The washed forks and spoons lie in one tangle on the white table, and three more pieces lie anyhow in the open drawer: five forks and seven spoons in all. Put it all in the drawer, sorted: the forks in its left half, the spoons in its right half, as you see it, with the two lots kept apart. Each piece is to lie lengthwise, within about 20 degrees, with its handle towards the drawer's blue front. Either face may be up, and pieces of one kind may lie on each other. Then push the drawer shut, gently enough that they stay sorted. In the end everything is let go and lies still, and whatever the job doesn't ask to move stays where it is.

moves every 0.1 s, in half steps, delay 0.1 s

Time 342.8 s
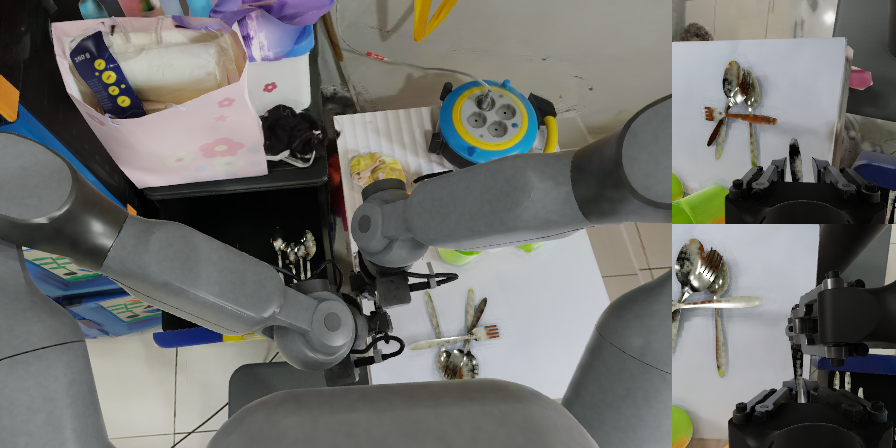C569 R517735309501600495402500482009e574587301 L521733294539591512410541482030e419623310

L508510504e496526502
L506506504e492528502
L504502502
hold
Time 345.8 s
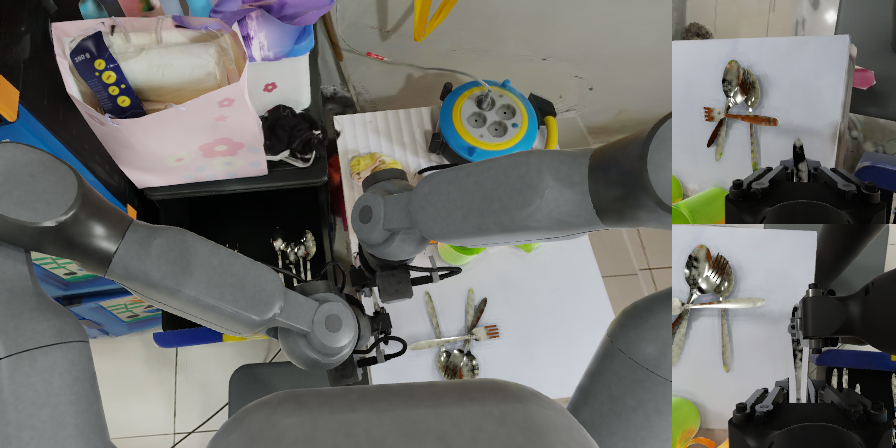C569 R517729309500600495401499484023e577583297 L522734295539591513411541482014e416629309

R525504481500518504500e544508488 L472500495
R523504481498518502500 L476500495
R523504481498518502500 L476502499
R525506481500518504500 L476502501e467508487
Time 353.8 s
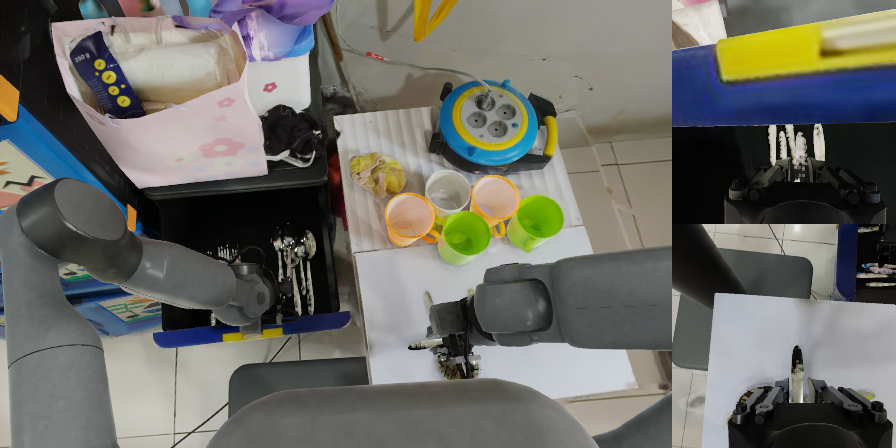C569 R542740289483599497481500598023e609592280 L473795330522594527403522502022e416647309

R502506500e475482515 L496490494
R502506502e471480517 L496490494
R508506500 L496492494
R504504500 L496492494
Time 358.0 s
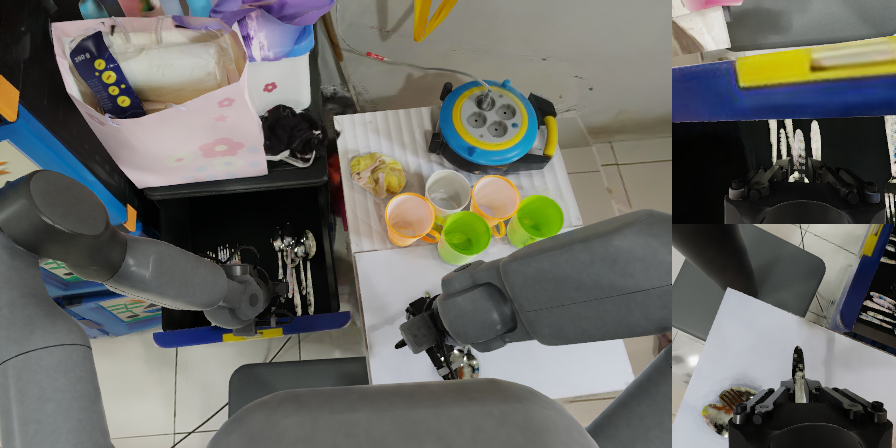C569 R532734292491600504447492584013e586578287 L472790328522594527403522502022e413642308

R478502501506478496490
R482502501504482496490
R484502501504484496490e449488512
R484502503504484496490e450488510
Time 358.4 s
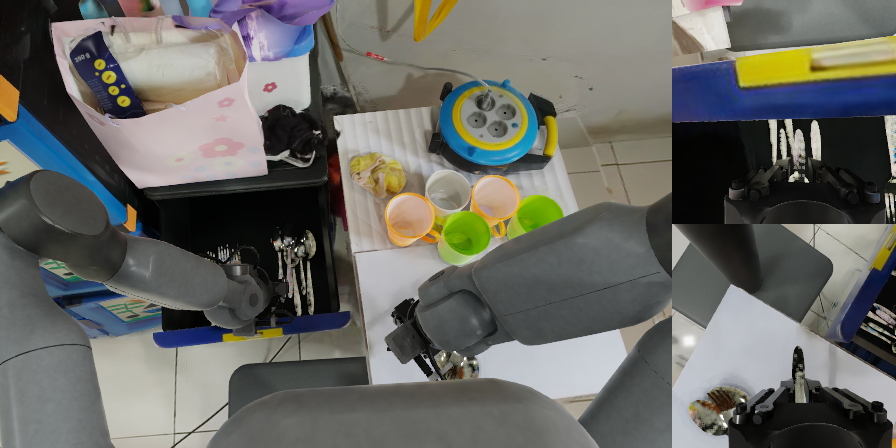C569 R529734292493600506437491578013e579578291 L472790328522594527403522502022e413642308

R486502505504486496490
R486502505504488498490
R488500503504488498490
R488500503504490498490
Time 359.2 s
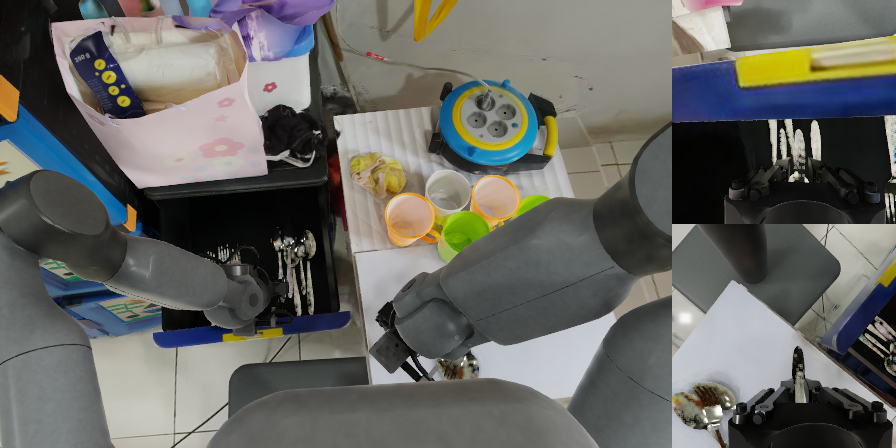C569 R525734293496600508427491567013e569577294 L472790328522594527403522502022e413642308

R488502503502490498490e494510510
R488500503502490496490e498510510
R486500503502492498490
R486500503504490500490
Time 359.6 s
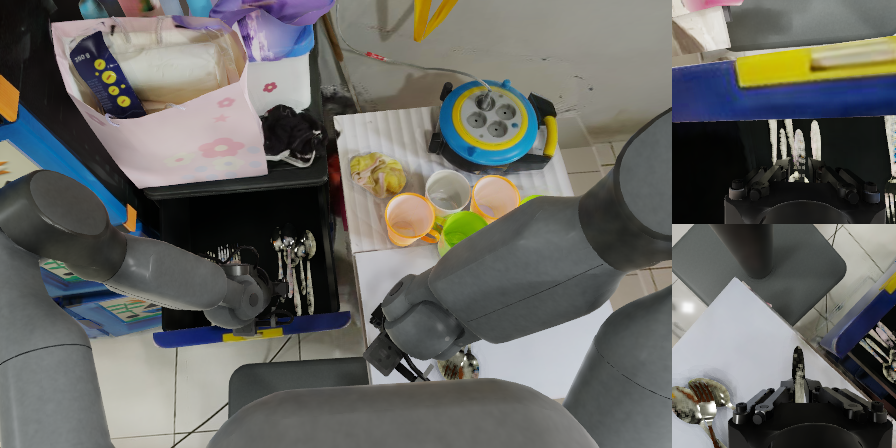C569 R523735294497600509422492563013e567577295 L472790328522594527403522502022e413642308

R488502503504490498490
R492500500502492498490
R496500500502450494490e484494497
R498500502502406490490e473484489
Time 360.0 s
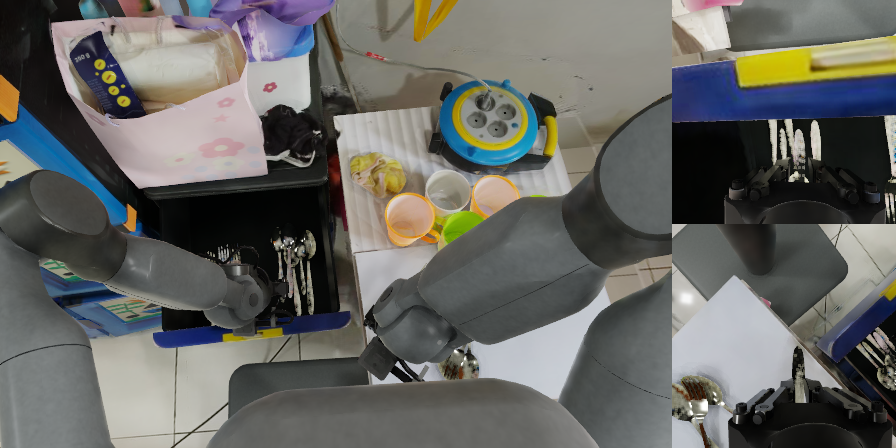C569 R521735293497599510411493546013e563577295 L472790328522594527403522502022e413642308

R504498504503396488490
R506498508503396488490
R508498508504440492490e490494494
R506498510504486496490e518508505
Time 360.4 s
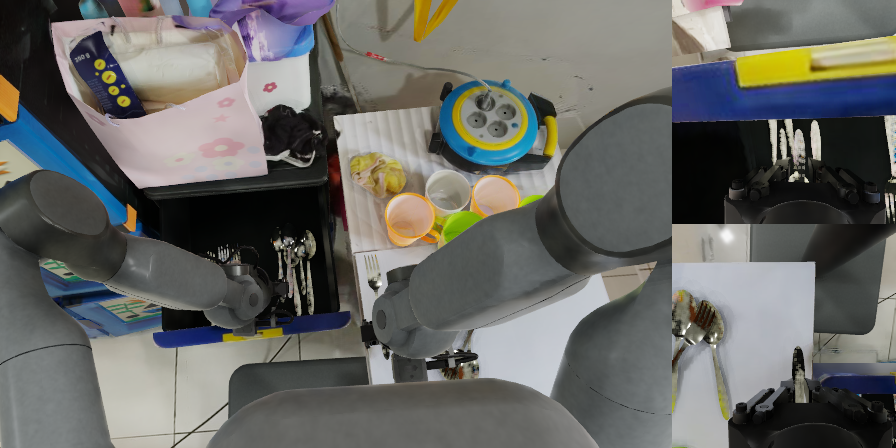C569 R522735294499599510402501481013e557573293 L472790328522594527403522502022e413642308

R494500498
R496500498
hold
hold
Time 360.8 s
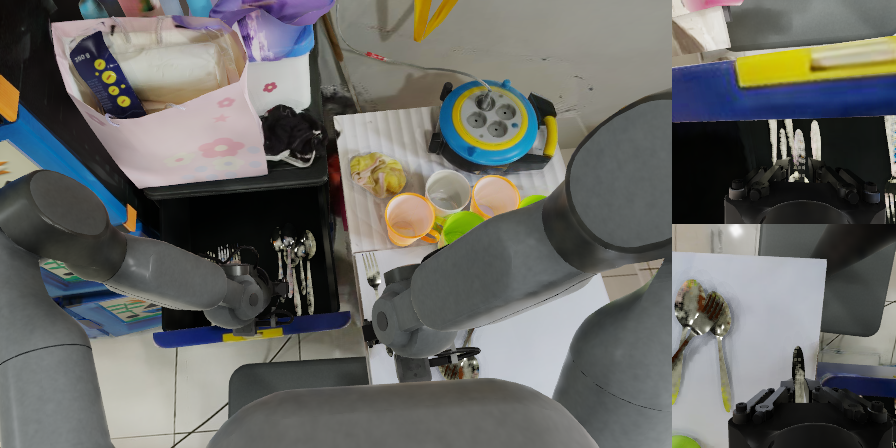C569 R521735294498599510402500481013e558574293 L472789327522594525402522501024e412638308

L514458499492496496509
L528414501484490493509
L543388510484490491506
L544390502482492491500
L548396492486494491500
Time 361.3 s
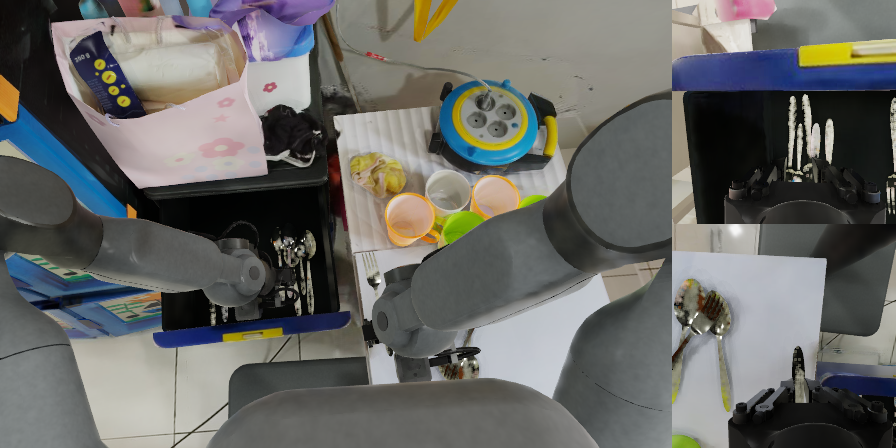C569 R521735294498599510402500481013e558574293 L477771327524596515404526491031e408628306

L551398488490496490500
L557406469492498490500
L560408465494500490500
L564414453496502490500
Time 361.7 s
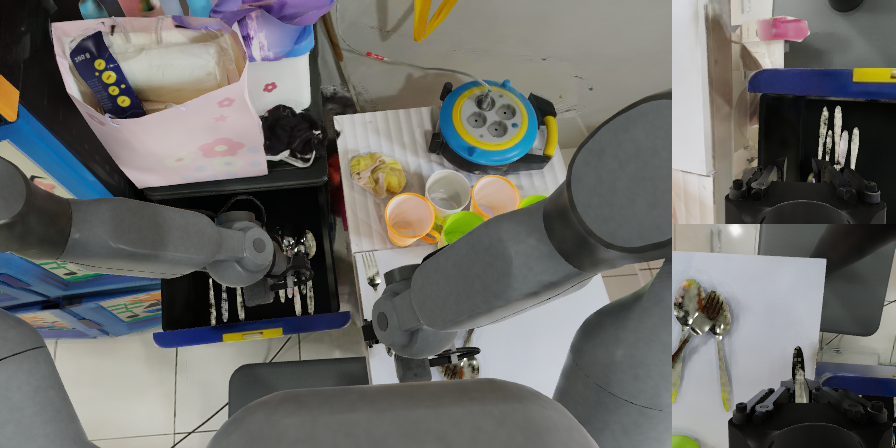C569 R521735294498599510402500481013e558574293 L488751322530595509406531486031e406616303

L566416453498502490500
L564418449498504490500
L564418451498504490500
L564418451498502490500
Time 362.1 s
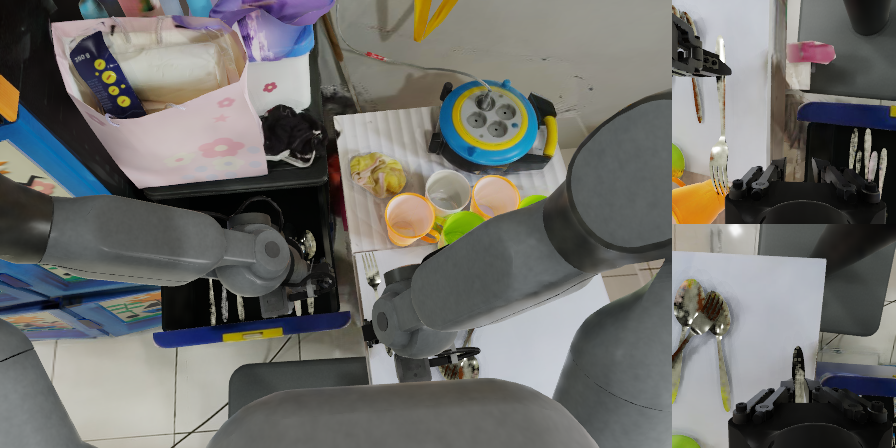C569 R521735294498599510402500481013e558574293 L502733311537593507408537486031e406609300

L564418451500504490500
L541450470500504494500
L516484489
hold
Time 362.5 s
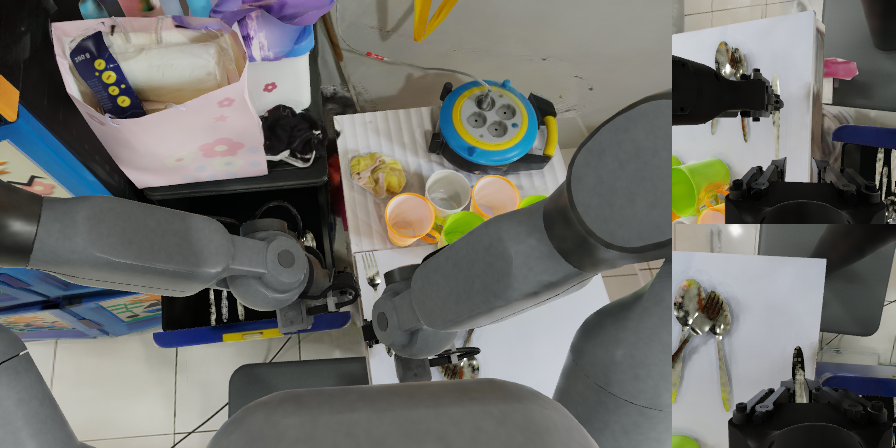C569 R521735294498599510402500481013e558574293 L508725306540591506409540487031e408606300

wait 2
L524514501
L542524502
L546526502
L536520506
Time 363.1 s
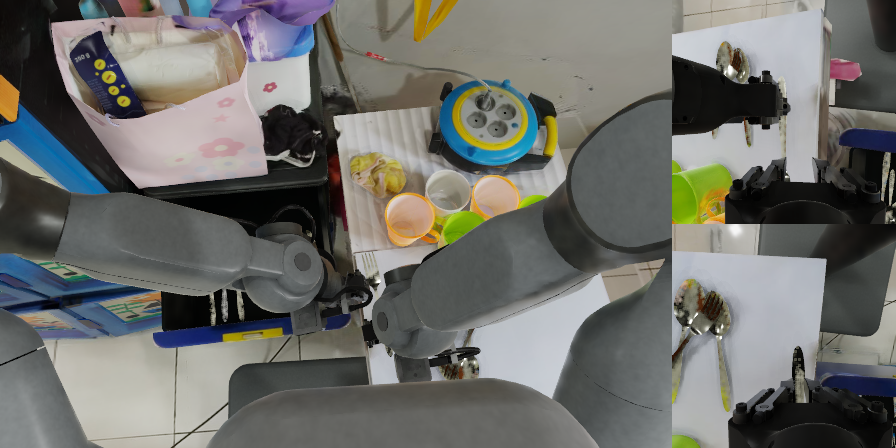C569 R521735294498599510402500481013e558574293 L514728306540592506409540487031e412608303

L520510505
L514510505e500528508
L514514503e498534510
L512516501
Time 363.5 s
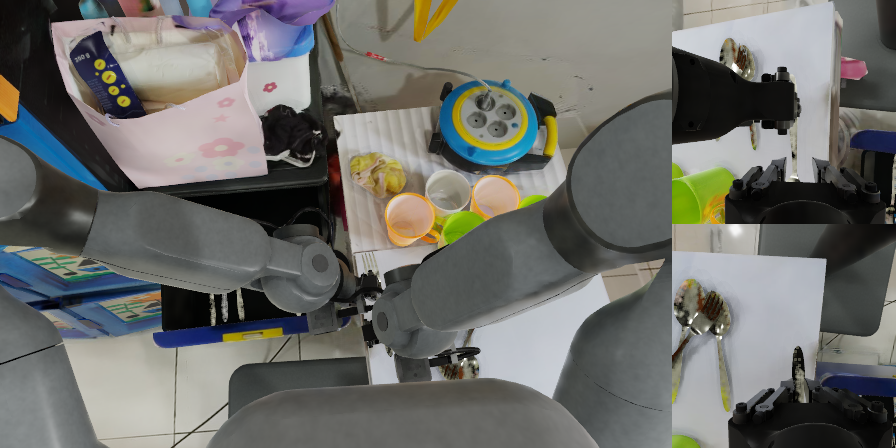C569 R521735294498599510402500481013e558574293 L518732307540592506409540487031e416613306

L510514504
L508512504
L506510504
L506510504e494526504
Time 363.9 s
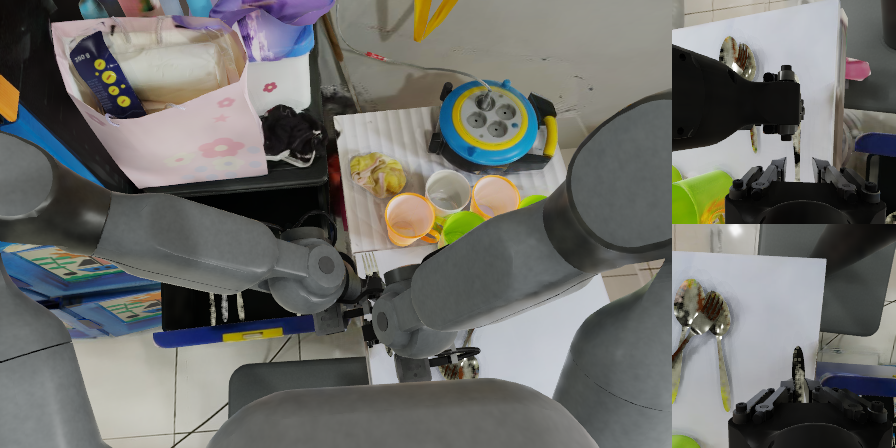C569 R521735294498599510402500481013e558574293 L520734307540592506409540488031e417617308

L506510504e492530504
L508508504
L504504504
hold
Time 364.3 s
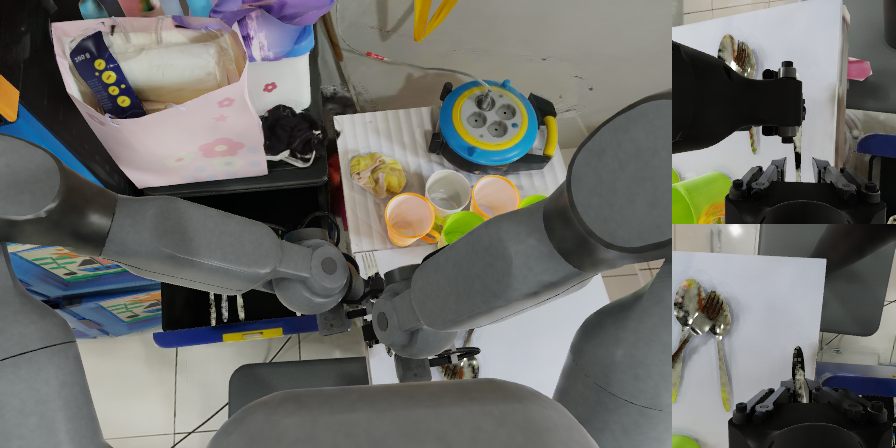C569 R521735294498599510402500481013e558574293 L520735307540592506409540487031e416620308

hold
hold
L502500502500500500468
L500500502500500500469
L500500502500500500480
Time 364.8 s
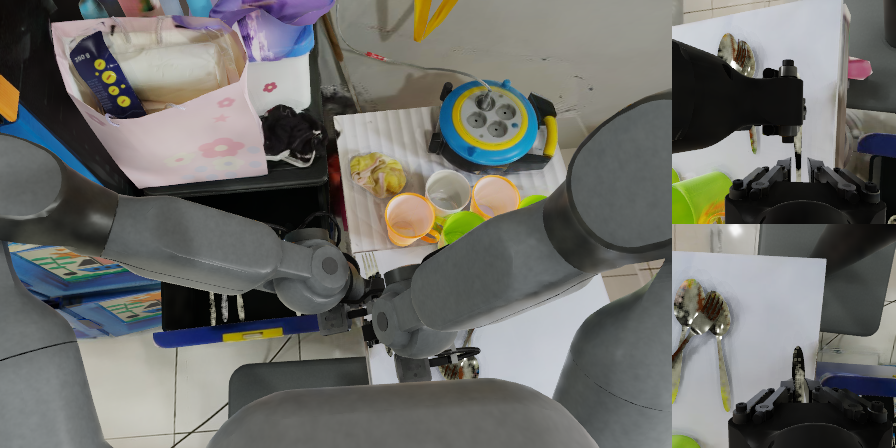C569 R521735294498599510402500481013e558574293 L521735307540591506409540487007e417620308

L500500500500500500493
L500500500500500500493
L500500500500500500493
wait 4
R500500500500500500514
R500500500500500500512
R500500500500500500509
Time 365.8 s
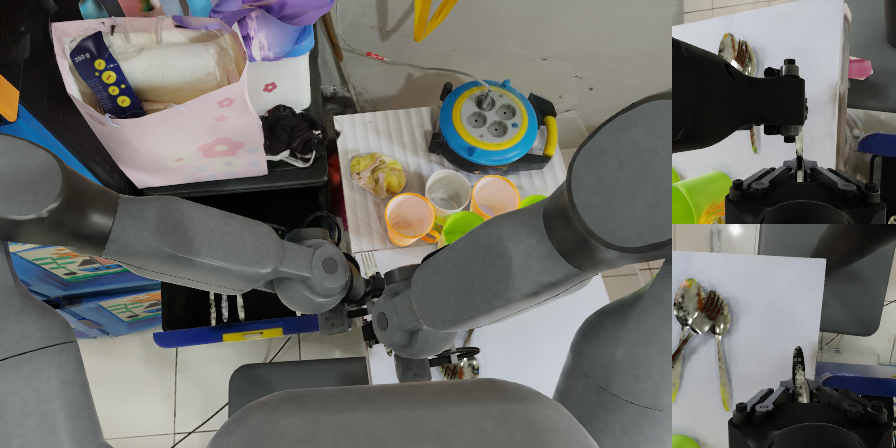C569 R521735294498599510402500481023e558574293 L521735307540591506409540487007e417620308

hold
hold
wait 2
R500488498
R500476498
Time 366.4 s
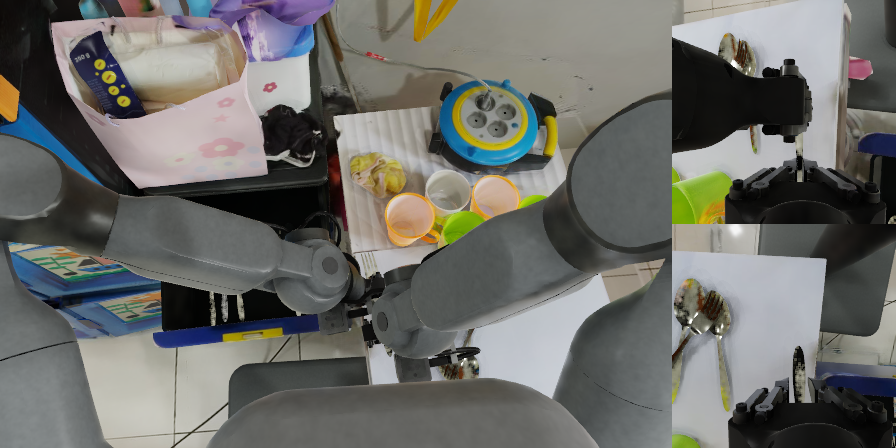C569 R521734294498599510402500481023e561574293 L521735307540591506409540487007e417620308

R498470498e565500487
R498468500e578508490 Le488516499
R488478495 Le486520499
R504490500498508504500 L490500498
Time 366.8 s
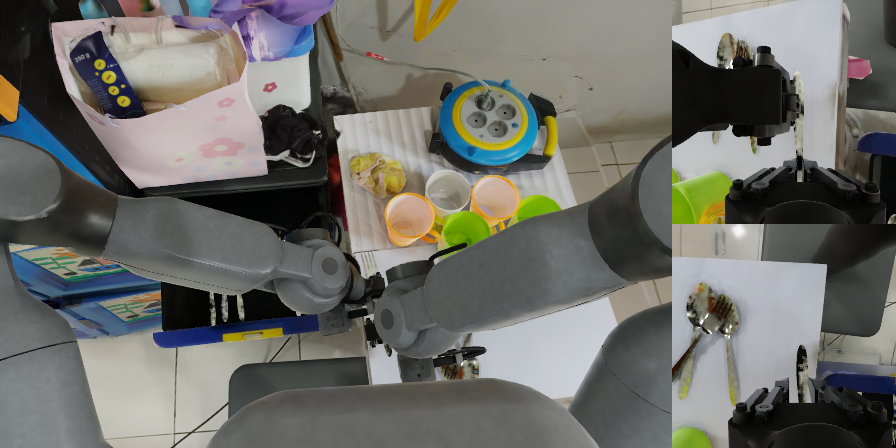C569 R521729293498599511402500481023e570574290 L521736307540592506409540487007e415621308

R520500497496514502500e552514496 L480498499
R528504497494516502500e558518495 L474500495
R526506495492516504500 L474500495
R520504499496510502500 L480500497
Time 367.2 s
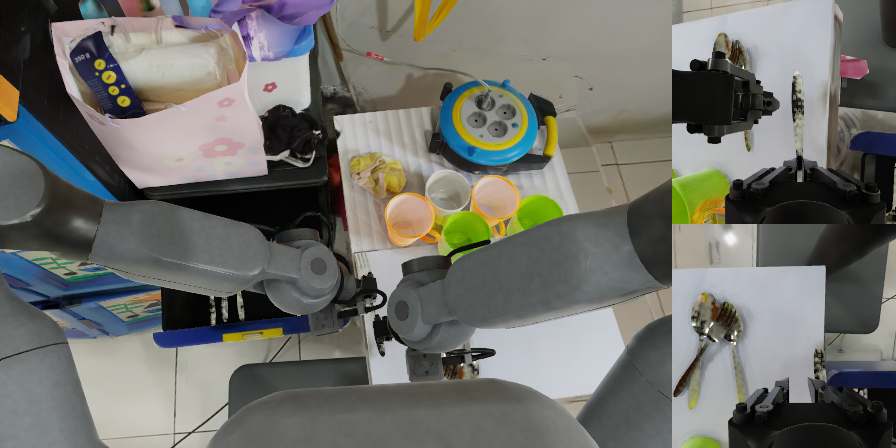C569 R527729292498600507400498492023e578575288 L516735307540591506409540487007e411622306

R518502503498510502500 L482500499
R524502501496514502500 L478502501
R528504499494516502500 L474504503
R528504499494516504500 L474502503
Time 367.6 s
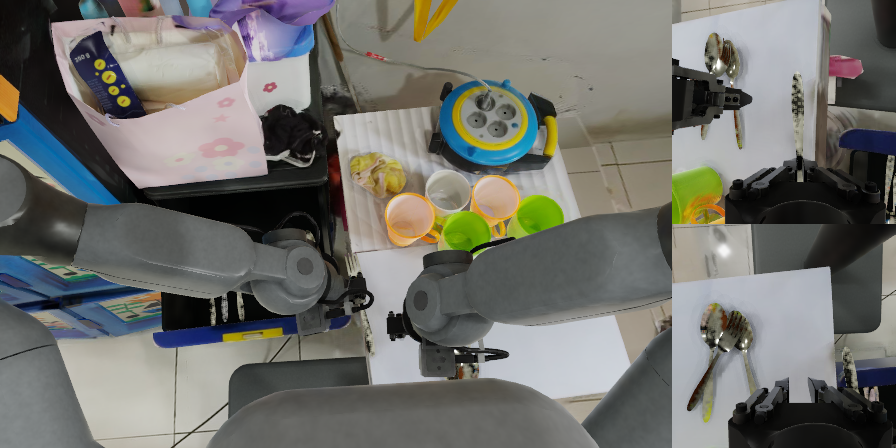C569 R532730292497600504400497501023e584576286 L511736308540591506409540487007e407621304

R518502501496512502500 L482500503
R520502503496512502500 L482502505
R524504503496514502500 L480504509
R528504503496516502500 L477504513500498502493
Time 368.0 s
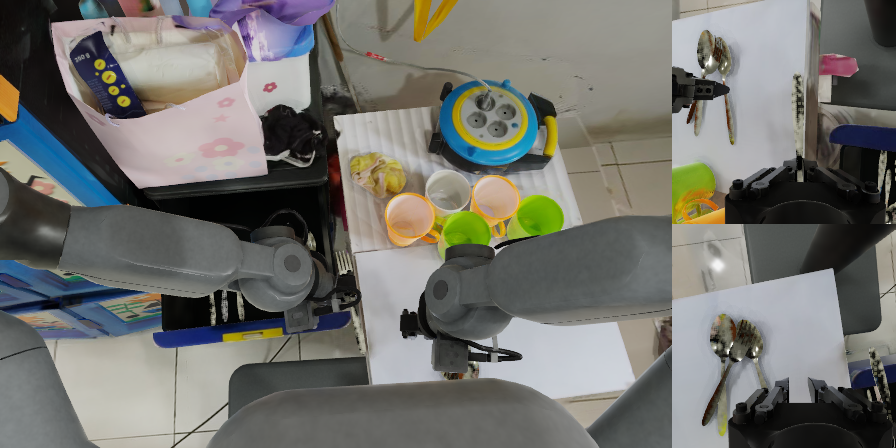C569 R536731292496600501400496509023e589577284 L508736309540591506409540487007e404620303

R528504501494516500500 L477504515
R520502503496512500500 L485504513
R518502505498510500500 L483504515
R522504501496512502500 L481504519502500502493
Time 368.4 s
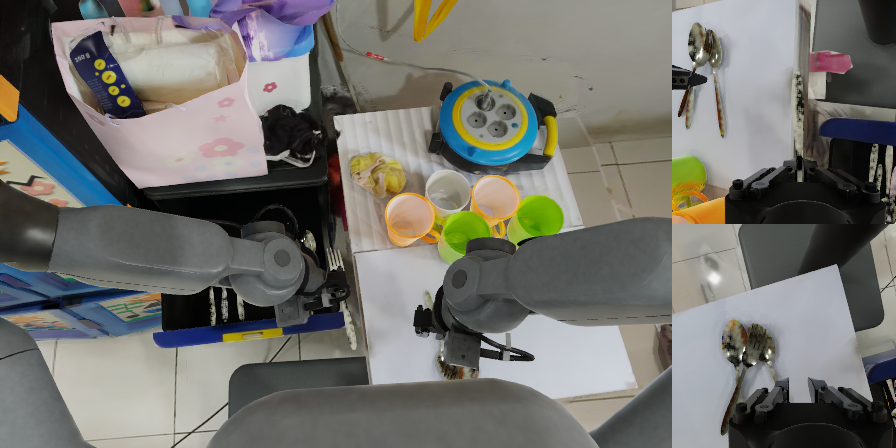C569 R541731292496600498402496519023e594578281 L504737311539592506409540487007e401620301

R524504501496514502500 L477506523
R524504503496516500500 L477506521500498502493
R522502503496514500500 L477506523
R522502503496512500500 L479506523500498502493
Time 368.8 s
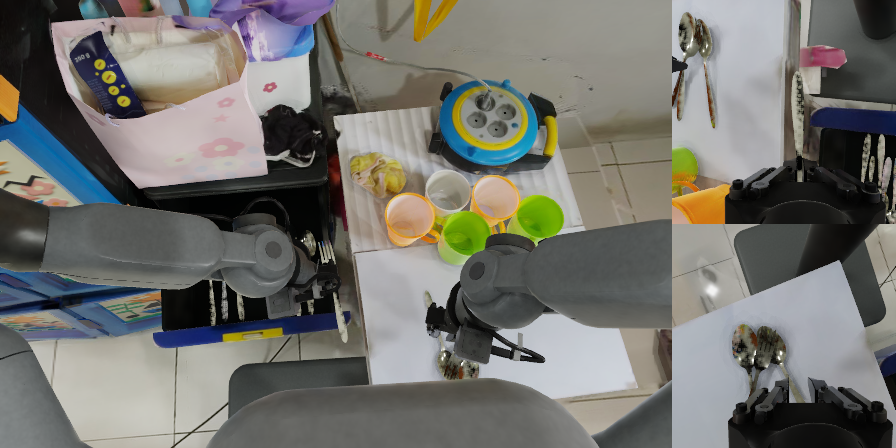C569 R545732291495600496404496527023e597578279 L501738315538592507409539487007e400619300

R520502501496510500500 L479506523
R518502501496510500500 L477506525502500504493
R518502503496510500500 L477506525
R518504503498510500500e525512487 L477506523
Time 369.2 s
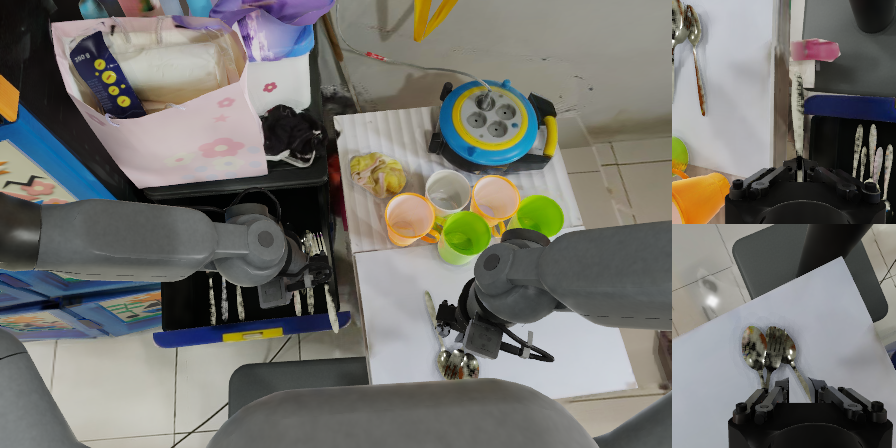C569 R549732291494600493406497533023e600579276 L497739319536593507408537487007e398619299

R518504503498510500500e529514485 L475508523500498502493
R516502501496510502500 L477506523
R510500504498506500500 L487504515
R512502503498506500500 L485504517
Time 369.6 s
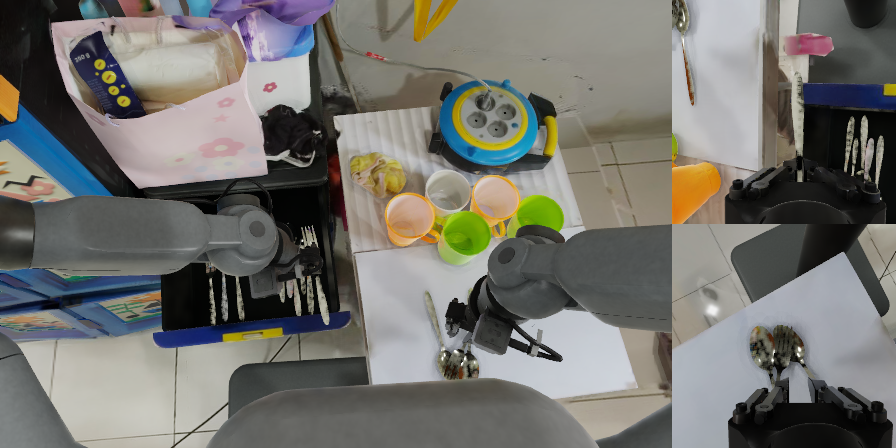C569 R552733291494599491408498539023e604581274 L493740323535593508408536486007e397619298

R516502501498508500500e523514487 L481506519500498502493
R518502501498510500500e529516483 L475506525
R514502503498510500500 L477506523
R518504503496510500500 L477506523502498502493
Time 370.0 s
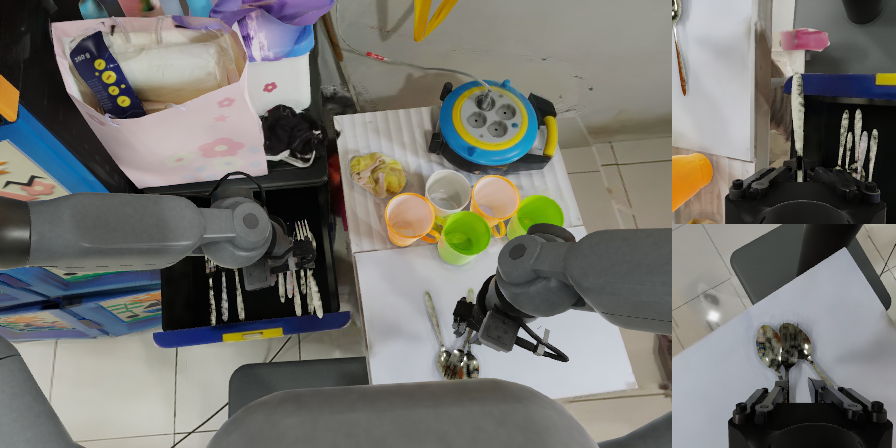C569 R556734291494599490411499545023e608583271 L489742327534594508407535486007e396619297

R518504501496510500500 L477506521
R516502501498510500500e529520483 L479504519500500502493
R512500501498506500500e531522483 L485504517
R502500504 L487504517
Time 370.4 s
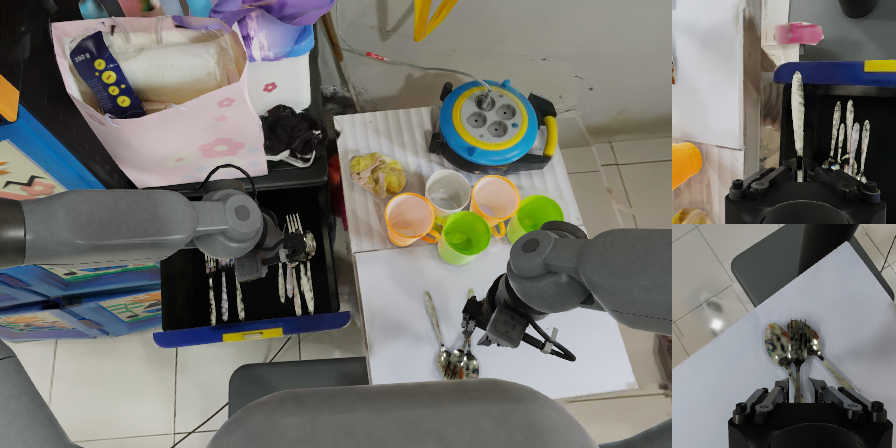C569 R559734291493599488413500549023e610584270 L486743330533594508407534486007e395619297

R500500504 L485504515500498502493
L485504515
Re520518491 L487504513
Re524524489 L487504513
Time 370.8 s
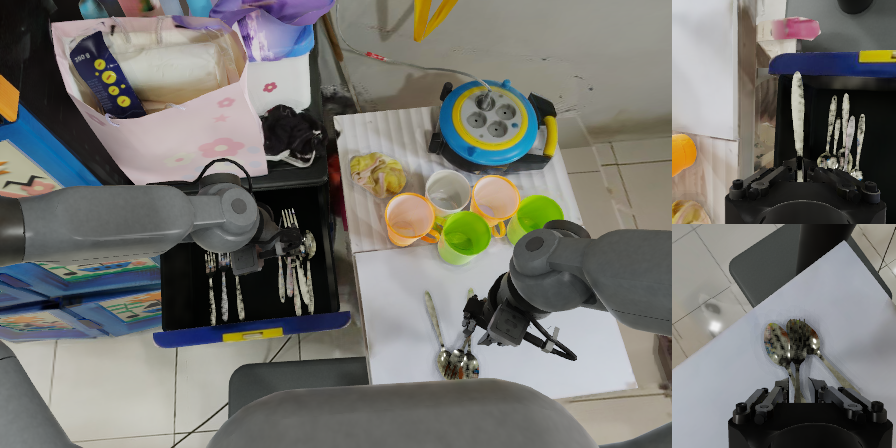C569 R559734290494599487413501549023e612586268 L484743332532594509407533485007e395619297

R494500506 L486504511
R496500506 L488504509
L490504508500500502493
Re518518491 L492504508
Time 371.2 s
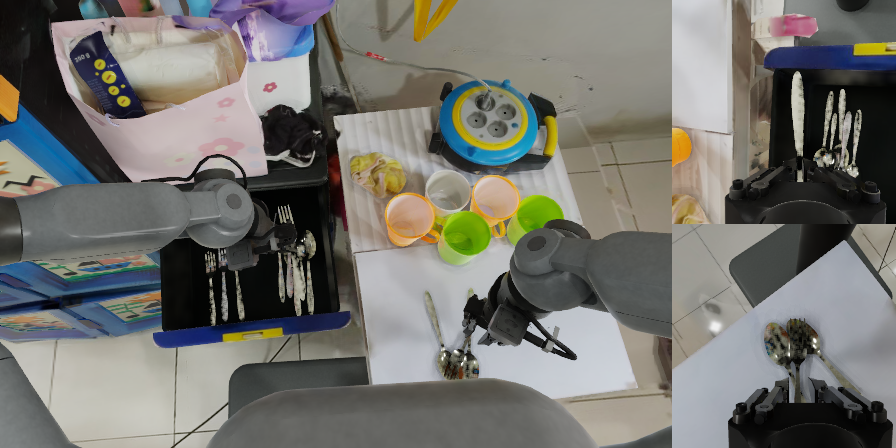C569 R559734291493599488413500550023e615589267 L482744334532594509407533485007e394619296

Re522522489 L492502506
R496500502 L490504506
L490504506
L490502508
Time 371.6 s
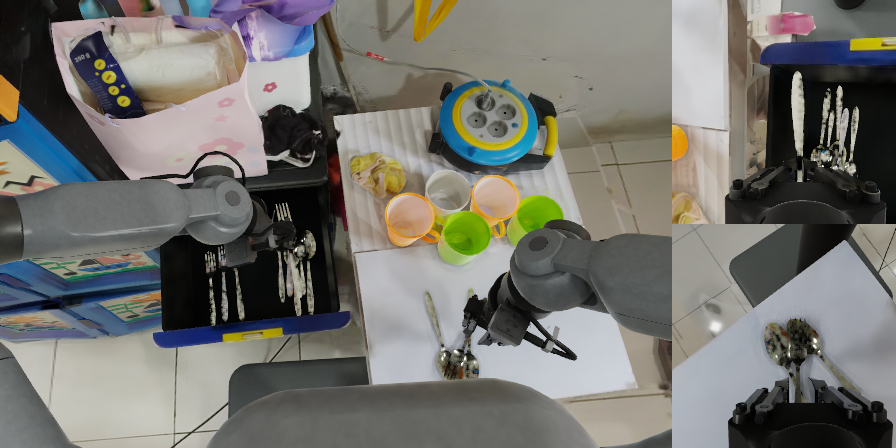C569 R559734291493599488413500550023e618591266 L480744335531595509407532486007e394619296

L490502506500498502493
Re518520491 L490504508
Re520524489 L490504508
R492500504 L490504508
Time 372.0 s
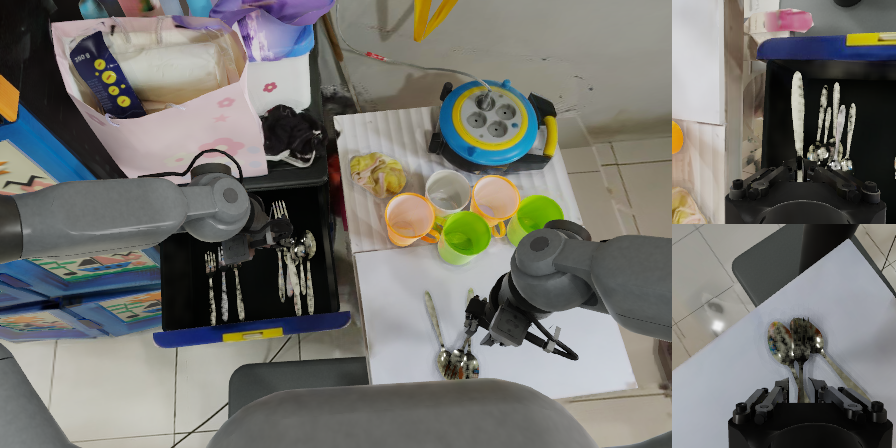C569 R559734291493599488413500550023e619593265 L479745337531595509406532485007e394619296

R496498504 L494502504
L496502502
Re506508498
Re506508498
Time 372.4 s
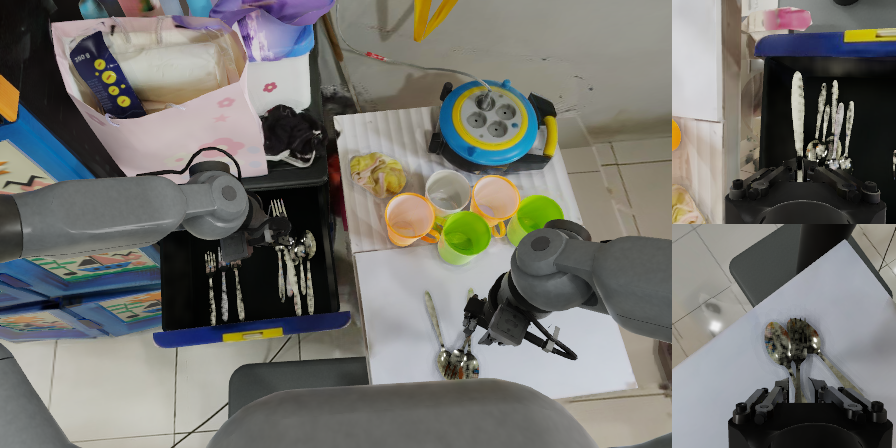C569 R559734291493599488413500550023e620594264 L478745338530595509406532485007e394619296

R496500504
hold
hold
hold
